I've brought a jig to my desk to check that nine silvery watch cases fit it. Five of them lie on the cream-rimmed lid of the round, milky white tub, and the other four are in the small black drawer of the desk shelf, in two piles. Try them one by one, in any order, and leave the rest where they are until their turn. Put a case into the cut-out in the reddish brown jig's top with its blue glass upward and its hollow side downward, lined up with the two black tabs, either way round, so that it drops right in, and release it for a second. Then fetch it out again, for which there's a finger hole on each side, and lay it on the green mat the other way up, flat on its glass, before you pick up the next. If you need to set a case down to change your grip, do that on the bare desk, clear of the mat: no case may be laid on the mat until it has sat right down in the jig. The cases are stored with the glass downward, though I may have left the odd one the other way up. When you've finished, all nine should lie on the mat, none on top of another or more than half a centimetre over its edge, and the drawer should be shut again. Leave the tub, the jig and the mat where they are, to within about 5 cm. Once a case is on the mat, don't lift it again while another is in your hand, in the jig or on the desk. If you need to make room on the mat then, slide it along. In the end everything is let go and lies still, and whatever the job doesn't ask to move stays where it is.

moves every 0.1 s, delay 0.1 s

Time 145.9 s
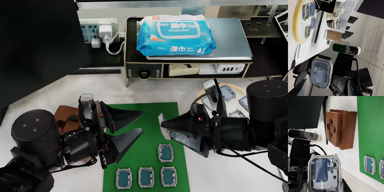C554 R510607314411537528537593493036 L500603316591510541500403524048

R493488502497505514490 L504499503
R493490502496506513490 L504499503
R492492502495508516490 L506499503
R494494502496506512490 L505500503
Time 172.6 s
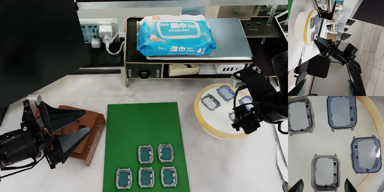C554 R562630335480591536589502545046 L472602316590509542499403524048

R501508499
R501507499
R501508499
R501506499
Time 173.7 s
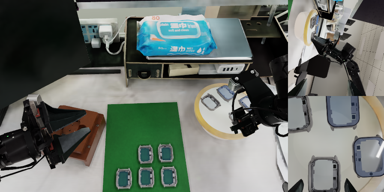C554 R562633335480591536589502545046 L472602316590509542499403524048

hold
hold
hold
R500500500500500500483
R500500500500500500483
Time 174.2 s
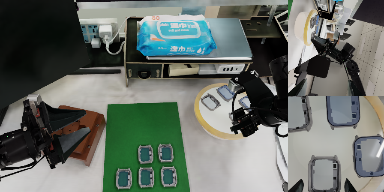C554 R562634335480591536589502545042 L472602316590509542499403524048

R500500500500500500491
R500500500500500500493
R500500500500500500493
R500500500500500500493
R497491498499502504490 L509500500
R493482497498503508490 L518500500
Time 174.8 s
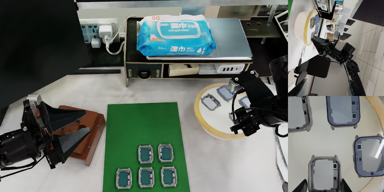C554 R562633335479591535589503545036 L473602316590509542499403523048

R483476493497504512490 L520500501
R474474489496505513490 L516500502
R470475486495505514490 L515500503
R467477486495505514490 L514500503
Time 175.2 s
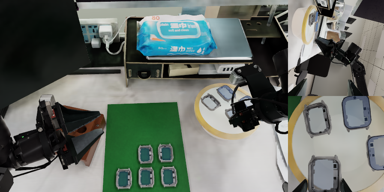C554 R555626332469589532590517540036 L480602315591509541500403523048

R467478486495505514490 L514499503
R467479487495506514490 L514498504
R477484491497504510490 L509498504
R476485491497504510490 L509499503
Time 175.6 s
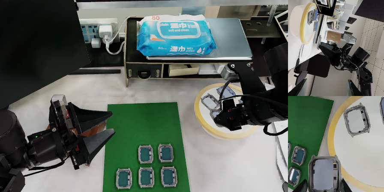C554 R543619327457586529588533534036 L485603315591510541500403524048

R471483489496505512490 L511499503
R466481488496505515490 L513499503
R466481489495506517490 L513498504
R465482489494507519490 L514499503
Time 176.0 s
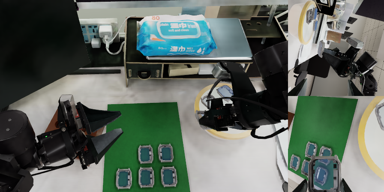C554 R533614322446580526584548526036 L490603315591510541500403524048

R476486493496506514490 L509499503
R479487495496506515490 L508498503
R477487494496507518490 L509498503
R474486494495507521490 L510499502
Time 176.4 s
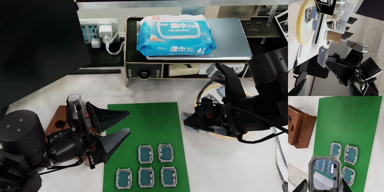C554 R524610319434571526575564515036 L494603316591510541500403524048

R475485495494507522490 L509499503
R480486497494507522490 L509498503
R483487498495507522490 L508498503
R484487499495507522490 L508499503
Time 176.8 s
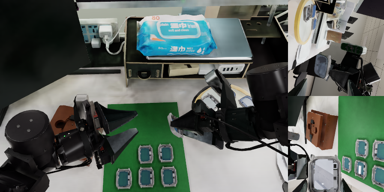C554 R516608316421555526558582501036 L497603316591510541500403524048

R485487500495508523490 L508498503
R486487501495508523490 L508498503
R486485501496507522490 L508498503
R491486502498504515490 L505499503
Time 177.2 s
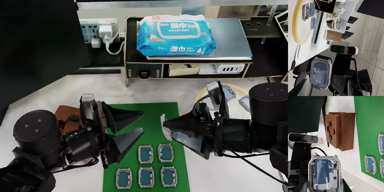C554 R511607315412536531534593488036 L500603316591510541500403524048

R492489502498504514490 L505499502
R492492501497505515490 L506498502
R493492502497505514490 L506498503
R493490504498505513490 L503498503
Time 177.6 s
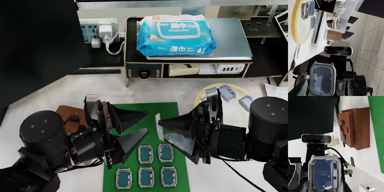C554 R508605314409523534517597481036 L502603316591510541500403524048

R493491503499505512490 L501499503
R492493502499505512490 L500499502
R496492503500504508490 L500499502
R499492503501502504490 L500499502
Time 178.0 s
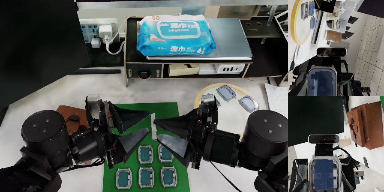C554 R505604314408513537504597476036 L503603316590510542500403523048

R500494503 L501499502
R500495502
R500495502
R500495503
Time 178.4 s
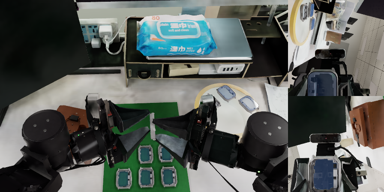C554 R505604314408512537502597475036 L503603316590510542500403524048

R500495502
R500497501
hold
hold
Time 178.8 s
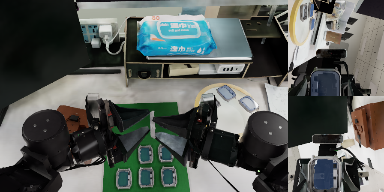C554 R505603314408510538501597476036 L503603316590510542499403524048

hold
hold
R497499500
R495498500
R496499500
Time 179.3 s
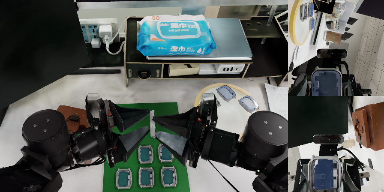C554 R504602315408510539501597477036 L503603316590510542499403524048

R498501500
L500500500500500500481
R500502500 L500500500500500500481
L500501500500500500489
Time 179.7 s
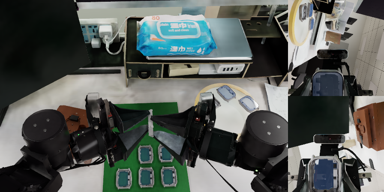C554 R504602315408510539501597477036 L503602317590509542499403523038

L500502499500500500492
L500501499500500500492
L499501499500500500493
hold
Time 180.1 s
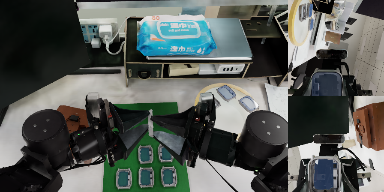C554 R504602315408510539501597477036 L503602317590509543499403523037

hold
hold
hold
R501500501500500500514
R502500501500500500513
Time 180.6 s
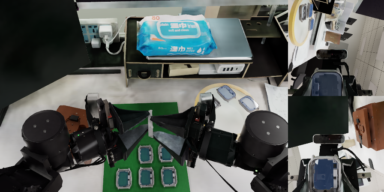C554 R504602315408510539501597477038 L503602317590509543499403523037

R502500501500500500508 L492501501501501503490
L485501502501502505490
L475505506503503510490
L470510508504505514490
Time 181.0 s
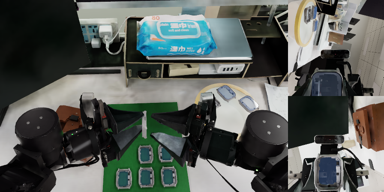C554 R504602315408510539501597477048 L498604317590513542504403523036

L475510507504504513490
L476513506503505513490
L474515509504505514490
L476514509504504513490
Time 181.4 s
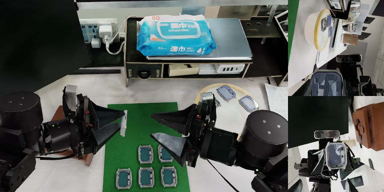C554 R504602315408510539501597477048 L488607320588527539521404519036

L476517508504505515490
L473519509504507518490
L481513506503505512490
L485513503503505513490
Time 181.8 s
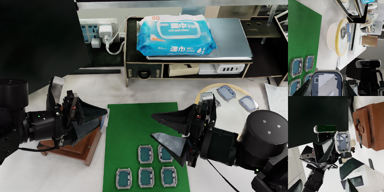C554 R504602315408510539501597477048 L477613325583542536540409513036

L483513506504506516490
L478515509505505520490
L478516507504505521490
L481514505504505521490
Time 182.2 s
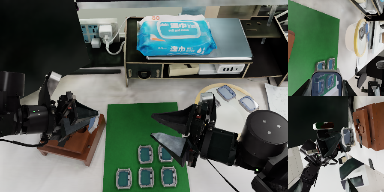C554 R504602315408510539501597477048 L471617327575557533559419506036

L484512504505506521490
L486511503505506521490
L489510503505505521490
L490508502504505521490
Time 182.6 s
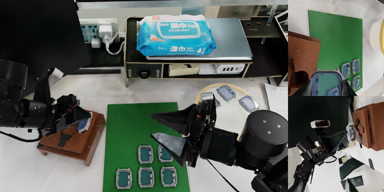C554 R504602315408510539501597477048 L466621329560573532578437497036

L489507503504505521490
L489507503504505521490
L490507502505505521490
L490506502505505522490
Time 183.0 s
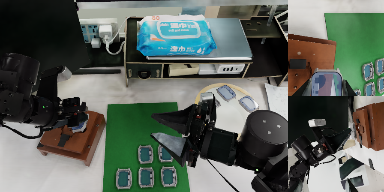C554 R504602315408510539501597477048 L463623330542585533591460488036

L490505503505504522490
L490505503505504521490
L490505502504504521490
L490504502504504518490
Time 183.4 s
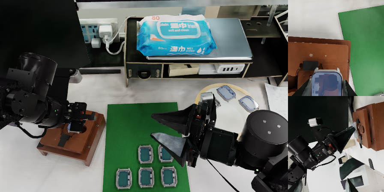C554 R504602315408510539501597477048 L461625330521591536597486480036

L491504502503503514490
L491504502501501508490
L491504502500500504490
L492503502
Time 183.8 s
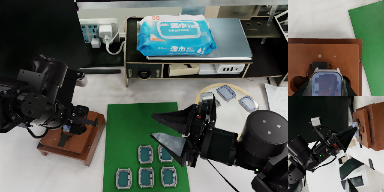C554 R504602315408510539501597477048 L458627331509592538597500476036

L494502501
L498502501
L499501500
hold
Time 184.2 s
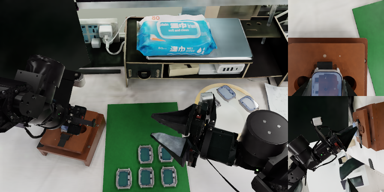C554 R504602315408510539501597477048 L457627331509592538597501476036

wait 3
L498501501
L497501501
L497502501
L498502501
L499504500
L500506500
L500507501
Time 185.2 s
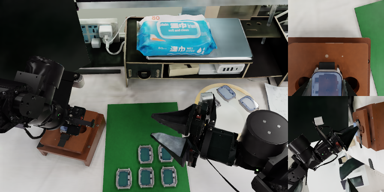C554 R504602315408510539501597477048 L456628331508592537597501476036

L500506501
L500503501
hold
hold
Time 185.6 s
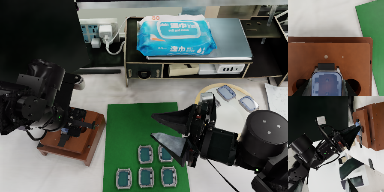C554 R504602315408510539501597477048 L456630331508592537597501476036

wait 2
L500501501501500500514
L500500501501500500513
L500500501500500500509
L500500501
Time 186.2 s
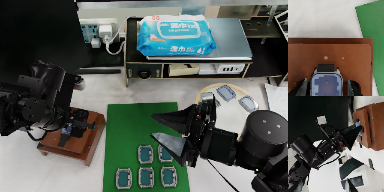C554 R504602315408510539501597477048 L456630332508592538597501476048

hold
hold
hold
hold
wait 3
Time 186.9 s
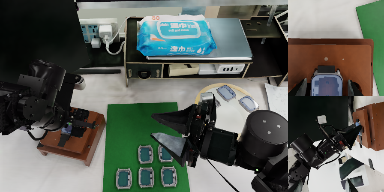C554 R504602315408510539501597477048 L456631332508592538597501476048

hold
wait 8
L500500500500500500480
L500500500500500500480
L500500500500500500489
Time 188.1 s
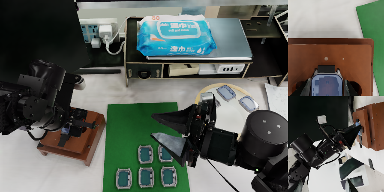C554 R504602315408510539501597477048 L456631332508592538597501476038

L500500500500500500492
L500500500500500500492
L500500500500500500492
L503491499499499497490
L505481498498498493490
L521471490497497486490
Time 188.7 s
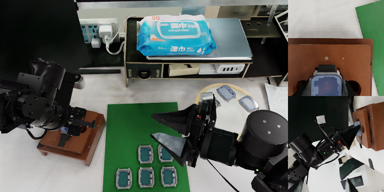C554 R504602315408510539501597477048 L456629332509592537597500477037

L536466481495495481490
L541471479494496480490
L537477481495496482490
L532482483495495484490
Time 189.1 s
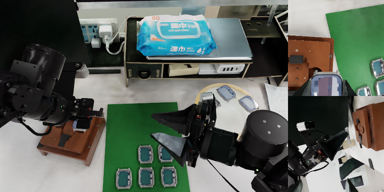C554 R504602315408510539501597477048 L468617327526590535596479482037

L533481484495495482490
L535481485494495480490
L525487490496496485490
L523490491496496484490
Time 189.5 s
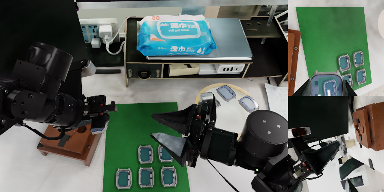C554 R504602315408510539501597477048 L479611322542585533591459489037

L525489489495495481490
L528487490495495477490
L527487492495495476490
L523489494495495477490
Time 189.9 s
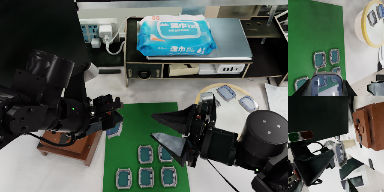C554 R504602315408510539501597477048 L487608319558575532580440498037

L521489494495495476490
L518489496495495476490
L517489497495495476490
L515489498496496476490
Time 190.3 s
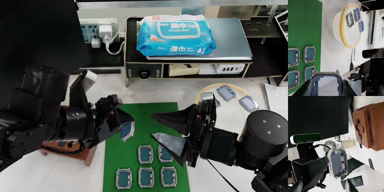C554 R504602315408510539501597477048 L493607317574559533560420508037

L514488498496496476490
L513488498496495476490
L513487498496495476490
L510489499498498484490
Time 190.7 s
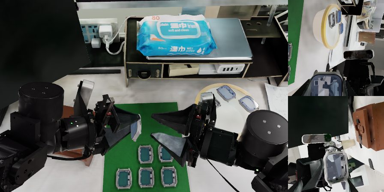C554 R504602315408510539501597477048 L497606317584538537535408517037

L509489499499499485490
L509494498497498484490
L509495497497498485490
L509492499498498485490
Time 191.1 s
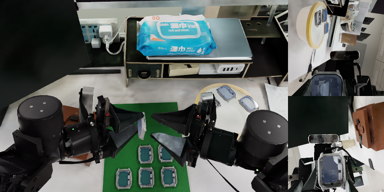C554 R504602315408510539501597477048 L499604317588524540516404521037

L509492500498497485490
L507494500499498488490
L504494500500499493490
L501495500501500497490
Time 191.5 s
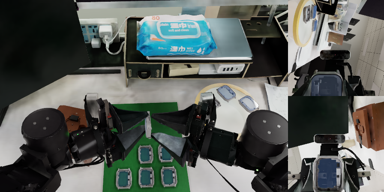C554 R504602315408510539501597477048 L502603317590511543501403524037

L500498499
hold
hold
hold
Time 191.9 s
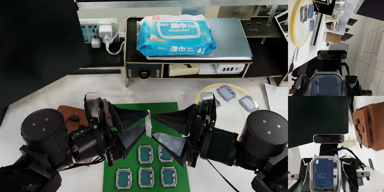C554 R504602315408510539501597477048 L502603317590510543499403523037

hold
hold
hold
L504500499
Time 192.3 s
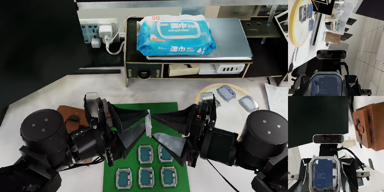C554 R504602315408510539501597477048 L502602317590509543499403523037

L507501500
L507500501
L503498502
L501497502
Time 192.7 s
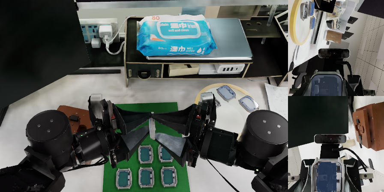C554 R504602315408510539501597477048 L504603316590510542500403524037

R500500500500500500480 L500498502
R500500500500500500480 L500498502
R500499500500500501489 L500499502
R500498500501500501493 L500500502
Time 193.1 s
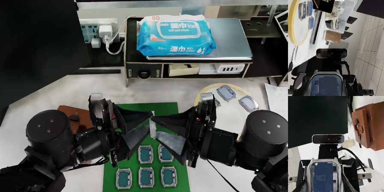C554 R504603315408511539501597476037 L504603316590509542499403523037

R499498500501500501493 L500500502
R499498500500500501493
hold
hold
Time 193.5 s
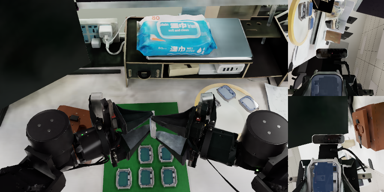C554 R504603315408510539501597477037 L504603317590509542499403523037

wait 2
L498500502500499500514
L496500502500499500513
R506503500501500497490 L489501501500500500508
R512508500500499493490 L483501498
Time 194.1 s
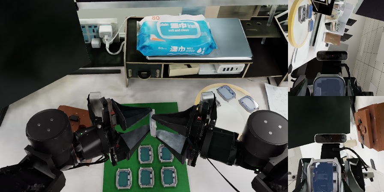C554 R504602315408509539500597477037 L503603318589509544499403523048

R502521501501498486490 L475499496
R488534501501497480490 L470498495500502500500
R488528500500498485490 L481500495
R488529501501499484490 L482501494
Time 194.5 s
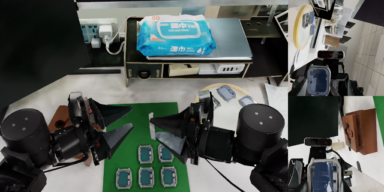C554 R503608316410522537515597479036 L493602318588509546498403524048

R483531503502498481490 L475501493501502500500
R488525501501499485490 L480500495
R489527500500499484490 L481499495
R484531503501498481490 L475500494
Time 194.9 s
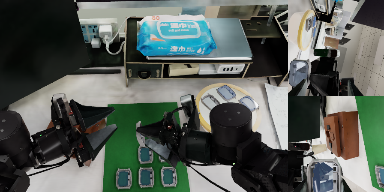C554 R498615316414535536530594482036 L486603318588509547497403524048

R483535501502497477490 L470500495
R487535500502497476490 L473501494501502501500
R491531500502498476490 L478500493
R493529500501498476490 L481501494
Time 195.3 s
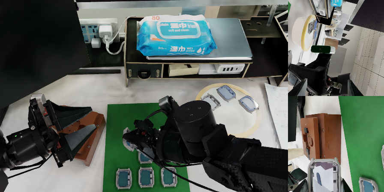C554 R491626317425555536554583487037 L474602317587509548497403523048

R496526499501498476490 L484501494500502500500
R499524498501497475490 L486501494
R501522497501497475490 L489500494
R503521497501497475490 L490500494
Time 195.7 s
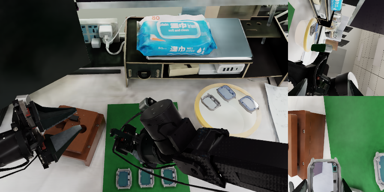C554 R487634318441572537575566492037 L467602317587509549497403524048

R505519497501497475490 L492500495501502500500
R506517497501497475490 L492500495
R507515496501498475490 L493499495
R508514496501498474490 L493500495501502500500
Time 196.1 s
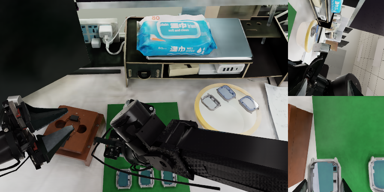C554 R486639318461584538590544497037 L463602317587509549497403524048

R509514496501497474490 L494500495
R511513496501497474490 L494500495501501500500
R512512496500498475490 L494500495
R512511496500498475490 L493500495
